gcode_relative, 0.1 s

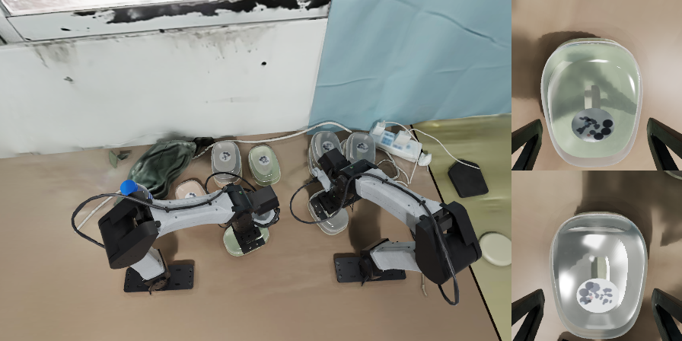R 187 -214 65, 6 5 -100, 45 -90 -2, 97. L 116 52 61, 1 -5 -100, -92 -39 1, 97. Camera -151 24 973, 46 -1 -89, -4 -100 -1

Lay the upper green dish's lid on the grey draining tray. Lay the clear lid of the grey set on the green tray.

T1 G91 G1 X1.7 Y0.8 Z9.8 A0.4 B-1.1 C0.0 S98.2
T2 G91 G1 X0.8 Y-2.3 Z11.6 A-1.5 B-0.7 C0.0 S98.2
